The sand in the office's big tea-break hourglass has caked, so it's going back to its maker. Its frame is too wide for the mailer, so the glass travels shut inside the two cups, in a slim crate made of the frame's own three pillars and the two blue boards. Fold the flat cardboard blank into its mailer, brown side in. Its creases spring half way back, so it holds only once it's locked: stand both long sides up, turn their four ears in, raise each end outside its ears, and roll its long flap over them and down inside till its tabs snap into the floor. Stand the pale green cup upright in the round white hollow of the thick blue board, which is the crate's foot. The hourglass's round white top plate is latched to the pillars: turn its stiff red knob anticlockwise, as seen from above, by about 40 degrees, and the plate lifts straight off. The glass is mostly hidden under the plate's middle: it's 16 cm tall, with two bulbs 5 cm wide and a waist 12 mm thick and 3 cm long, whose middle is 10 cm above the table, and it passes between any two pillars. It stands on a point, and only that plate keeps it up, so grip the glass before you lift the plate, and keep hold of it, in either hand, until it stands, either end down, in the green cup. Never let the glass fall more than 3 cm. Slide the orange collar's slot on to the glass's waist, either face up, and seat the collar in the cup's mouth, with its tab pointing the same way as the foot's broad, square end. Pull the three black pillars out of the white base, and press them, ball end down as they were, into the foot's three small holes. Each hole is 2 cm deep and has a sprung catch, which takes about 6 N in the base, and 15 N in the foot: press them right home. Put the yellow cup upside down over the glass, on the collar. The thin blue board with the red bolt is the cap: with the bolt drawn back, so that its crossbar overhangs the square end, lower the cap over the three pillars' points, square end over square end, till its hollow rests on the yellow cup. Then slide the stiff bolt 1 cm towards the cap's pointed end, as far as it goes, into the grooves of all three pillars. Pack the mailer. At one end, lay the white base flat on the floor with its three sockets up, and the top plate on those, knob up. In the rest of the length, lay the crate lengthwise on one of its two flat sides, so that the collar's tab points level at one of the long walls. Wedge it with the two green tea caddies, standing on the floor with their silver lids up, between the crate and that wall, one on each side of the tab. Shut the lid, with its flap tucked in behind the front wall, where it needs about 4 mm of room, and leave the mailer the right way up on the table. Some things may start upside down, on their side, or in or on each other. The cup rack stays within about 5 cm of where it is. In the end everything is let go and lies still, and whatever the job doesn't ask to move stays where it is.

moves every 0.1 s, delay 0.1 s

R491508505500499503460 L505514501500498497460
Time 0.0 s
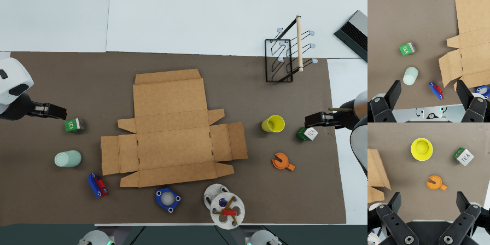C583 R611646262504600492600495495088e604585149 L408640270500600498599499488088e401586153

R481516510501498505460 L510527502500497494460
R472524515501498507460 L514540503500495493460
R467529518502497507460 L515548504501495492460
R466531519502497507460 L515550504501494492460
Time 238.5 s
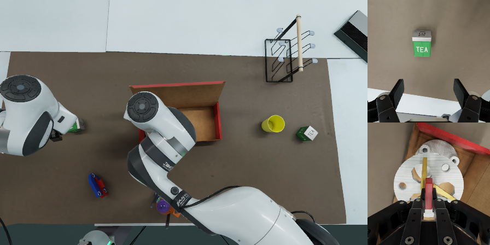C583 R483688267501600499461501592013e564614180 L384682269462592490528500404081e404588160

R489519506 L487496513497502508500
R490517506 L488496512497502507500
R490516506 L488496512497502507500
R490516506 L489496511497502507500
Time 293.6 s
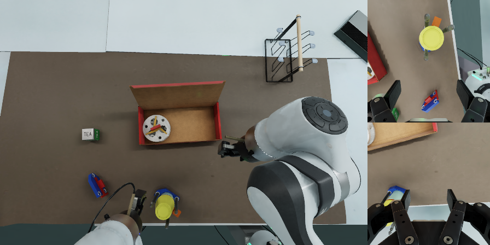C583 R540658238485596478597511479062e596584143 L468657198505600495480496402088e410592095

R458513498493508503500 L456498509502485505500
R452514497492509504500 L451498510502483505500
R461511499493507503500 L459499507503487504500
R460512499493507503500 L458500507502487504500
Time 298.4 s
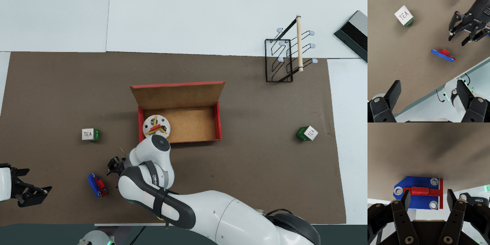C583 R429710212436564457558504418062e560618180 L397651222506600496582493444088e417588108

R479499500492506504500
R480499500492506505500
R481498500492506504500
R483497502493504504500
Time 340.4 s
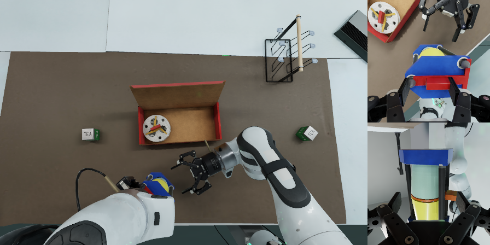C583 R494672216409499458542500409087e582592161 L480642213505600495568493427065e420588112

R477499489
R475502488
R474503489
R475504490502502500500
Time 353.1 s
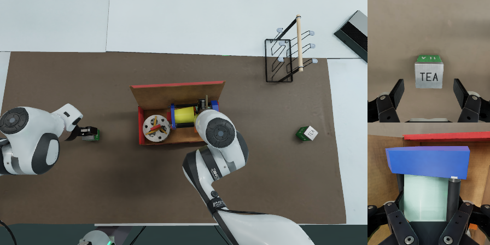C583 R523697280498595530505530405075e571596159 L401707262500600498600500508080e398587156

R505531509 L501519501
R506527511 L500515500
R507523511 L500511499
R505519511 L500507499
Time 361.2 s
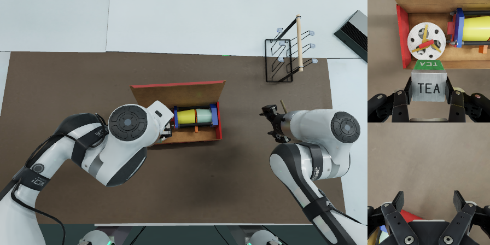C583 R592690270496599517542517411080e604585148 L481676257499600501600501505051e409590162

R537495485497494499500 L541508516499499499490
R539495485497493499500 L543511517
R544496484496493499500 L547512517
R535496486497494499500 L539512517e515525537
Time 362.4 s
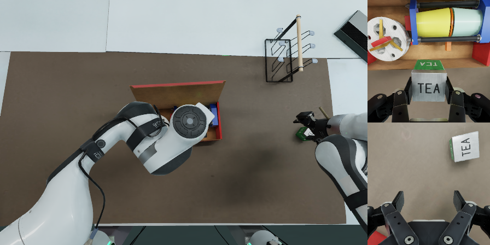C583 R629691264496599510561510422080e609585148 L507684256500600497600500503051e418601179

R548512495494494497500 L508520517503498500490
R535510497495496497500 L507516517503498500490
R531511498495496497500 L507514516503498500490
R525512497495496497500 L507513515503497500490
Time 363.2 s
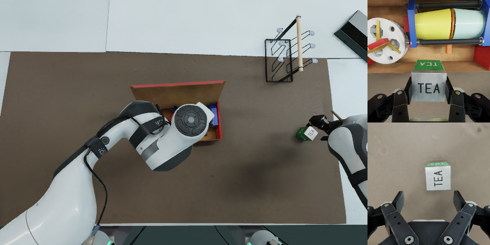C583 R646698262499600505570504429080e603587157 L508687258500600499600500504051e419602181

R509507498496498499500 L506509510
R507507498496497499500 L504505506
R507508498496497499500 L501501503
R506508498496497499500 L499497501
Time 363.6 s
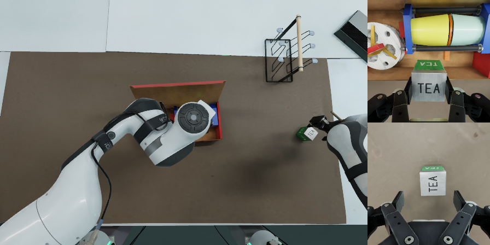C583 R648701262500600503573502432080e602589160 L510690261501600499600499505051e419605184

R506509498496497500500 L498496499
R505506498497498500500 L498496498
R504503498497499500500 L497497497
R503501498 L497498497
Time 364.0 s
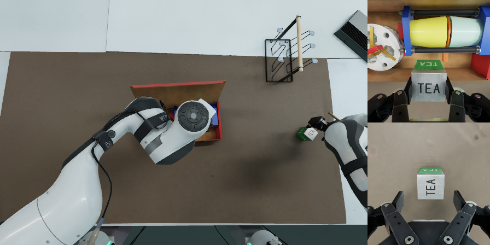C583 R649703262500600501575501434080e601590162 L510690261501600500600499505051e420605184

R501499499 L496498497
R501499499 L496498497
R501499498 L496498497
R502499498 L496498497
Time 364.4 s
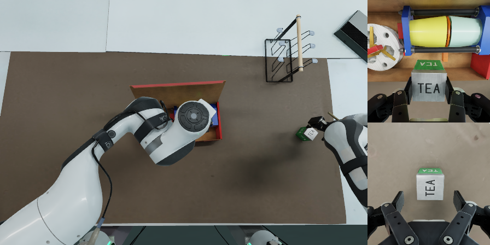C583 R649703262500600501575500434080e601590163 L510689261501600500600499505051e420605184

L496499497
L496500497
L497501497
L497501498
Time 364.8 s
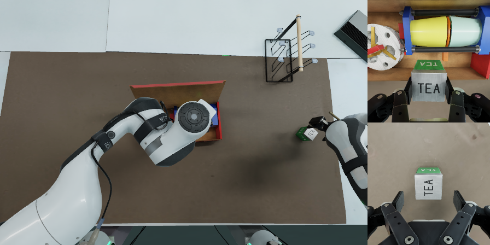C583 R650703262500600499575500434080e601590163 L510689261500600500600500505051e420605183

L498501499
hold
hold
hold
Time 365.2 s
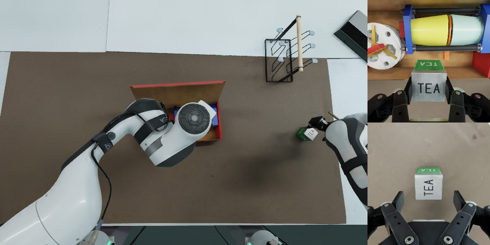C583 R650703262500600499575500434080e601590164 L510689261500600500600500504051e419604183

hold
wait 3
R500508501 L502502501
R500516501500501500500 L503505503500499500490
R500520501 L503508503
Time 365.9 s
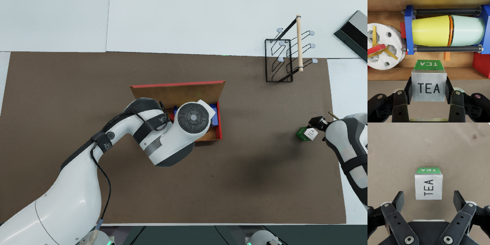C583 R649704262499600499574500433080e600591164 L509689261500600500600500505051e419604183

R501522501 L503511503
R502520502 L503514503
R502518502 L504517504
R502514502 L505521505
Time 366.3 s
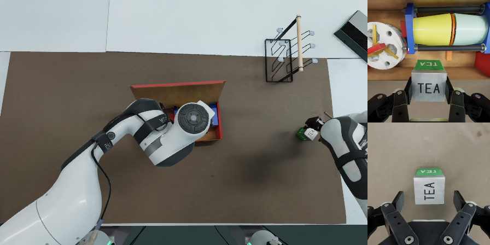C583 R649709262499600498574499433080e599592167 L508691260499600499600501505051e419604183

R502510501 L506524506
R501507501 L507530506
R501504501 L508534506
R500503501 L510537506
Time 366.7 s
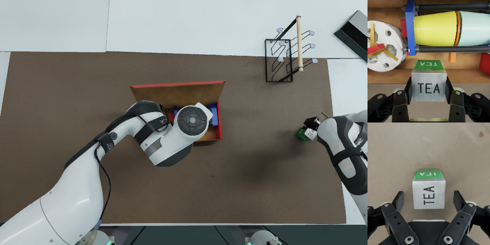C583 R649711262500600497574498433080e598593169 L507696260498600500600502505051e419605184

R500503501 L510536506
R500503501 L511529506
R500503500 L511526507
R499502499 L511522507
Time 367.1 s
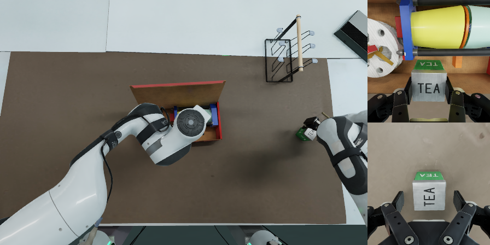C583 R650711262500600499574499433080e598593169 L507704260498600499600502505051e419606186

L511520507
L511517506
R499498500501500500460 L512517506
R499498500501500500460 L512517506
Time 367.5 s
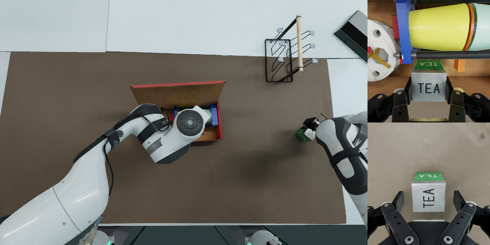C583 R650712262501600499574499433080e598593169 L507706260499600499600502505051e419607187

R499498499501500501460 L512517506
R498498499500500501460 L511517505
R498498499500500501460 L511516505
R498498499500500501460 L511515506
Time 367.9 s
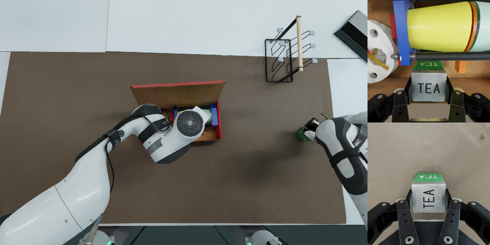C583 R650712262501600499574499433050e598593169 L507708260499600499600502505051e419608187

R498498499500500501460 L511514506
R498498499 L512513506
R498498499 L512512506
R499498500 L512512506
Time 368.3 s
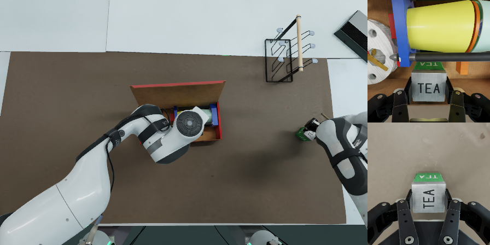C583 R650712262500600500574500433050e598593168 L507709260499600499600502505051e419608187

L512511506
L512511506
L511510505
L508507505
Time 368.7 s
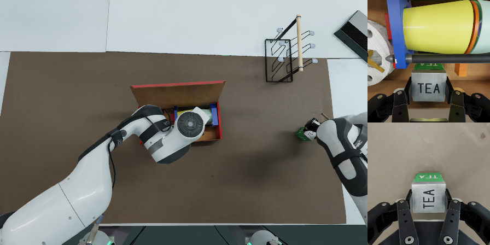C583 R649712262500600500574500433050e599593168 L509711260499600500600501505051e420609188

L505502505
L503499504
L501499502
hold
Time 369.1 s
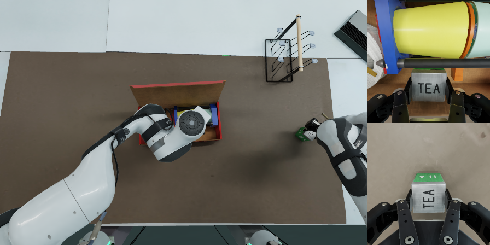C583 R649712262500600500574500433050e599593168 L510712262500600500600500506051e421611189

hold
L499499498
L499499498
L499499498
L499499498
L498499499
L498499499
L498499499
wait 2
L499499499500500500514
L499499499500500500513
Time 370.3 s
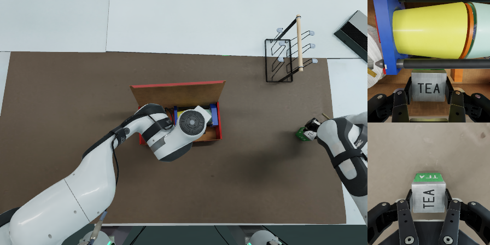C583 R649711262500600500574500433050e599593168 L510712262500600500600500506051e421611189

L499499499500500500513
L499499499500500500507
hold
hold
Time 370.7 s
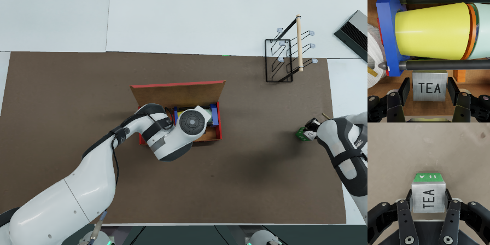C583 R649711262500600500574500433050e599593168 L510712262500600500600500506064e421611189

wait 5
R500486500 L500489500
R500471500 L500480500
R486455500500496499490 L500466500
R470444498501494500490 L498456498
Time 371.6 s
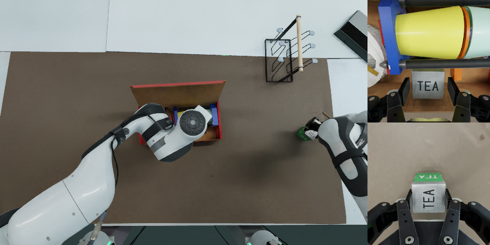C583 R650707263501600498576498435050e600591166 L511708262500600502600500505064e421609188

R456448496501493501490 L496454497496498496466
R448458494502493502490 L495456496492496491467
R449468492501494502490 L493461496490495488468
R464482491501496501490 L493475497491497490483
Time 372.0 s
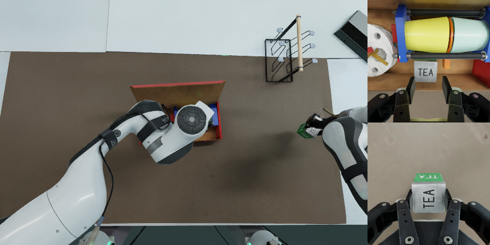C583 R637693264501600499582499442050e602588158 L511694263506600500599494510033e418606185

R464488491501496501490 L492476497491497490500
R462490491500496501490 L494475496490497489500
R455488491500495501490 L493470495490496487500
R463489492501497500490 L493475496492497490500
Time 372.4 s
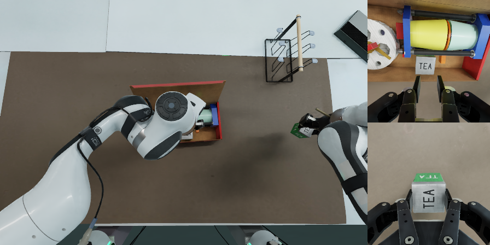C583 R627689264500600499585499448050e604586153 L510687263517598493598484515031e414604184

R461488492501496500490 L490473498492497489500
R459488491501495501490 L489472498491497488500
R454487490501494501490 L487468498490496486500
R464490491501496501490 L488476498492498489500
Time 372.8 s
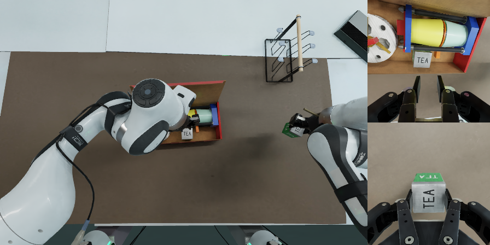C583 R616686264501600499589499454050e604585151 L507679265528595488594475522031e409602183

R463490491501496501490 L486475500492497489500
R461491491500496500490 L486474500492497488500e488492492
R455489491500495500490 L484471501491496486500e486492491
R465491492501497500490 L485477500493498489500
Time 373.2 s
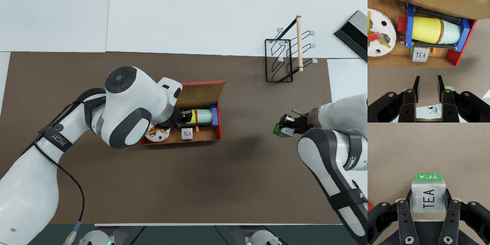C583 R604684264500600499591500460050e604585149 L503671266539590483590466528031e405600182

R464490494501496499490 L482477502493497489500
R463489494501496499490 L481476503493496488500
R457488494501495499490 L479473504492496486500
R466490494501497499490 L483478502494497489500
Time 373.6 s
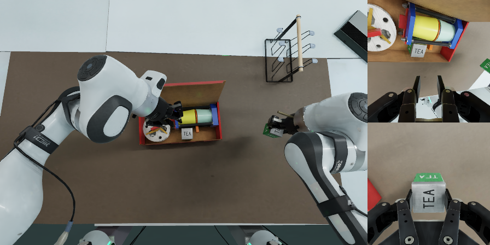C583 R592682264500600499594500466050e603585149 L498665269549585480584459535031e401599180

R465491494500496499490 L481479503493497488500
R464491495500496499490 L481478504493497486500
R458491496500495499490 L478475506492496485500
R466493497501497499490 L482480505494497488500
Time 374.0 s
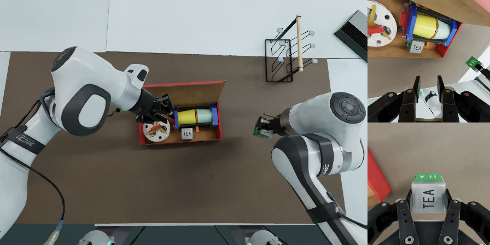C583 R581679263500600499596500472050e601585148 L492660271559578478578453542031e397599180

R464495498501497499490 L480481506494497487500
R461497499500496499490 L480479507493497485500
R456498499500495499490 L477478509492496483500
R464499500 L482482508494497486500
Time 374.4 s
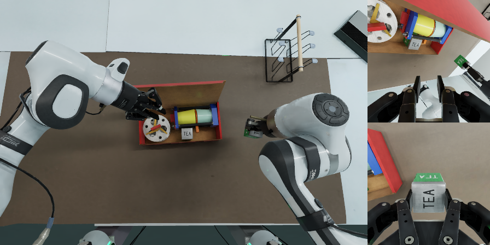C583 R570677262500600500598500479050e599585149 L485656274567570477571449549031e393599179

R461501501500497500490 L481484510494497485500
R458502502499497500490 L482484511493496484500
R452502502499496500490 L479483513492496482500
R462502502 L484487511494497484500
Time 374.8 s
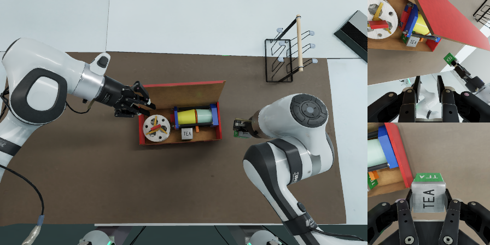C583 R559676262500600500599500485050e595586150 L478652277574563477563446556031e389599179

R460505502499497500490 L481488513494497483500
R458507502499496500490 L480487514493497481500
R452508501500495500490 L477485516492496480500
R462506501500496500490 L482487514494497483500
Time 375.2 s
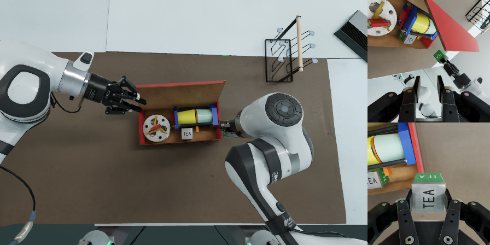C583 R548677262501600500600499491050e590587153 L471651280582553477554443562031e384601180

R461511502500494501490 L477487518494496480500
R461515502499493501490 L473485522493495478500
R466515502500494501490 L475485521493496479500
R472519503500493501490 L469489524492495478500
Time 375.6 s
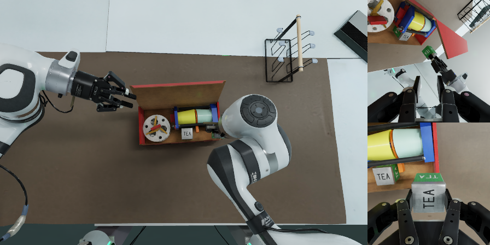C583 R538680262501600499600499498050e585589155 L463650284589542479543442569031e379604182

R477523504500492501490 L466491527492494476500e473529519
R483520505501493501490 L471492525493495478500e477527517
R488517505501495501490 L471500527493494478500
R490513504501498502490 L474504528493494478500
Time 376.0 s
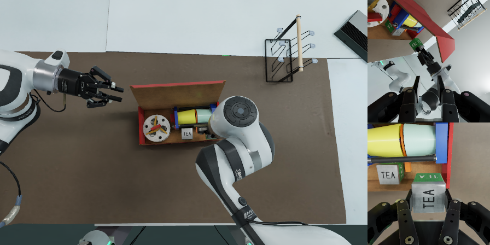C583 R534686262502600498600498505050e582591157 L454650290595526482530443576031e372609185

R492509503 L477505526494494479500
R493506503 L485509523494494479500
R493504503 L491510520495494480500
R494503503 L497510517495494482500
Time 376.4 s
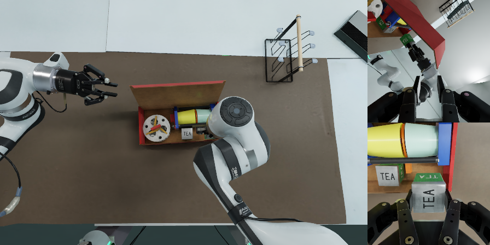C583 R533688262502600498600498506050e581591158 L449654294599511487517445582031e368616189

R494503503 L499509515496494484500
R495503502 L499506513497495487500
R497503501 L501505511498494488500
R499502500 L503504510497494488500
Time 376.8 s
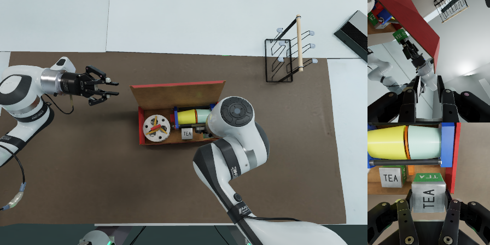C583 R532688263500600499600500506050e580591158 L449658296599500489510448585031e365620191

L504504509497493487500
L504505508496493487500
L504505508496492486500
L501503508497493488500
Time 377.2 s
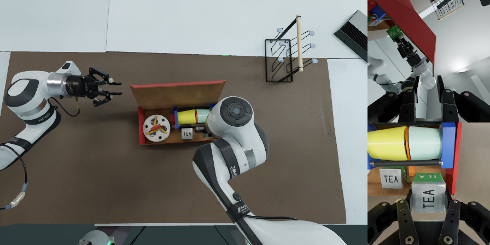C583 R532689263500600499600500506050e580592158 L452660297599493493503451587031e365622192

L498501507499495490500
L496498507500496492500
L495496508500496493500
L496495508500496494500
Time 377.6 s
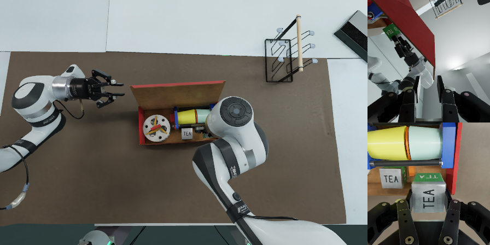C583 R532689263500600499600500506050e580592158 L452661297599490494501453588031e364623192

L496496508500496494500
L497498506500497495500
L498500504500498496500
L499501502
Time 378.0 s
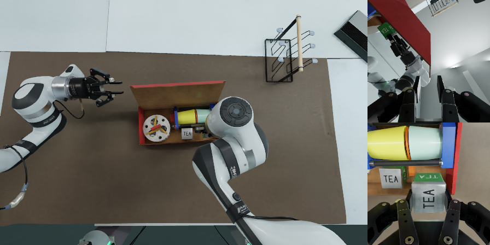C583 R532689263500600499600500506050e580592158 L451660298599485497496453588031e363624192

hold
hold
hold
hold
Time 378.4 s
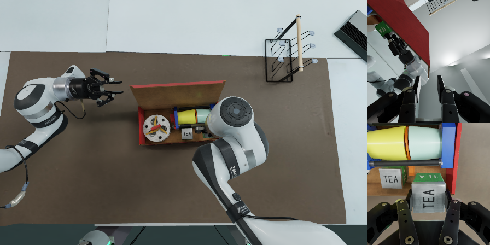C583 R532689263500600499600500506050e580592158 L452660299599484497495453588031e362625192

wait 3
R498502500
R497505502
R497508502
R498510502
R499513503
R498515503
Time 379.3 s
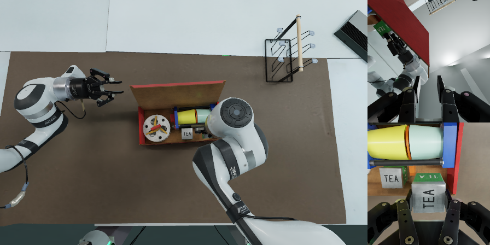C583 R532690263499600499600501506050e580591158 L452660299599484497495453588031e362625192

R498519504
R498523504
R497529505
R497533505
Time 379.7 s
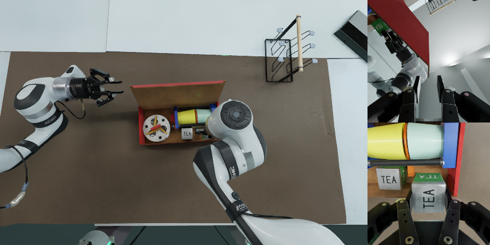C583 R532694262499600499600501505050e580592159 L452660299599484497495453588031e362625192

R497535506
R497534506
R496527506
R496523506
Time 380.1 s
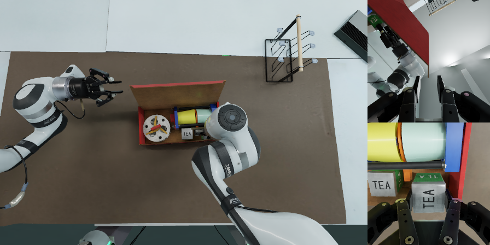C583 R532703262499600499600501505050e578593160 L451660299599484497495452588031e362625192

R496519505
R497518505
R497514505
R497514506
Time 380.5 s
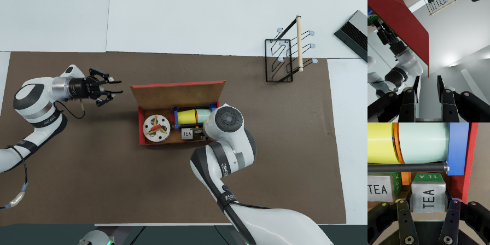C583 R532706262500600500600500505050e576594161 L451660299599484498495453588031e362625192

R497515506
R497515506
R498515506
R498514506
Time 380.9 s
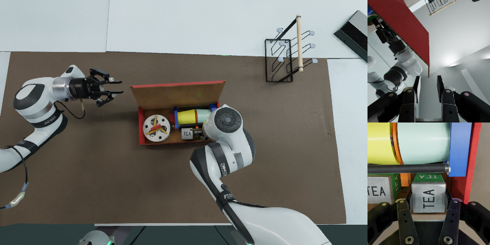C583 R532708262500600500600500505050e576595161 L451660299599484497495453588031e362625192

R498512506
R498511506
R497511506
R497510506
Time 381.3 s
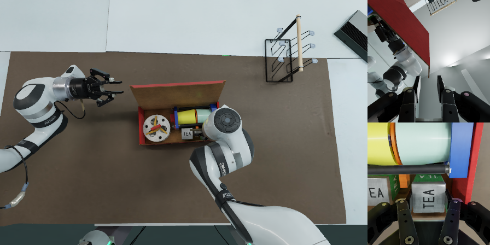C583 R532709262500600500600500505050e575595162 L451660299599484497495453588031e362625192

R498509506
R498509506
R498509506
R498508506
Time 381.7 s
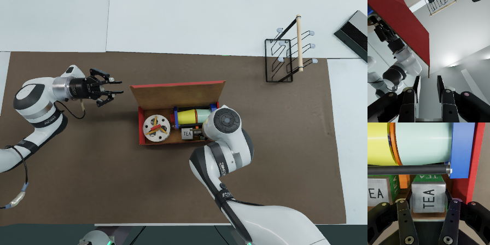C583 R532710262500600499600500506050e575595162 L451660299599485497495453588031e362625192

R498505506
R498501505
R498500504
R499500502
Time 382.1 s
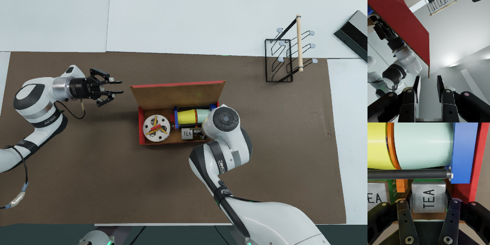C583 R531711263500600500600500506050e574596163 L451660299599485497495453588031e362625192

hold
hold
R500500498
R500500497
